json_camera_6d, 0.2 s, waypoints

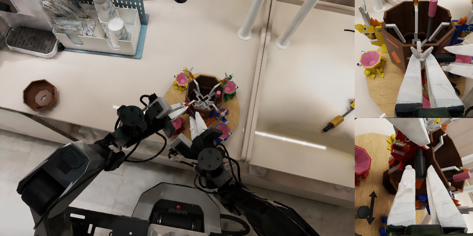R 52 -1 798, -22 -79 57, 57 -58 -58, 12. L 13 -32 790, 79 -42 44, 56 80 -23, 10. Camera 935, 0 -28 -96
{"right": {"position": [0.052, -0.001, 0.798], "rotation": [-0.793, -0.201, -0.575, 0.570, -0.578, -0.583], "gripper": 0.012}, "left": {"position": [0.013, -0.032, 0.790], "rotation": [0.255, -0.427, -0.867, 0.555, 0.799, -0.230], "gripper": 0.010}}

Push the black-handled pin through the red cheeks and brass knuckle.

{"right": {"position": [0.052, -0.001, 0.799], "rotation": [-0.793, -0.201, -0.575, 0.570, -0.579, -0.584], "gripper": 0.000}, "left": {"position": [0.013, -0.032, 0.790], "rotation": [0.256, -0.427, -0.867, 0.555, 0.800, -0.230], "gripper": 0.000}}
